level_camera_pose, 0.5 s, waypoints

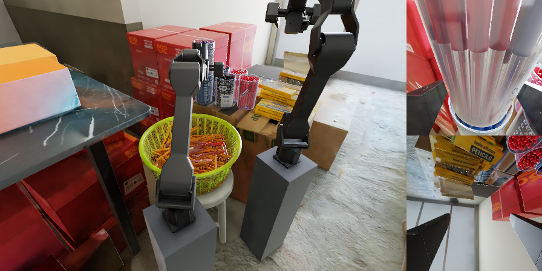R 324 133 865, 23 66 72, -95 1 30, 86. L 4 330 982, 11 25 96, 99 -1 -11, 84. Camera 499, 0 59 81, 100 0 0
R581533466523566572405501530086 L501583495511525596599499489084

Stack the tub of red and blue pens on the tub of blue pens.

L501583492511526596599500489085
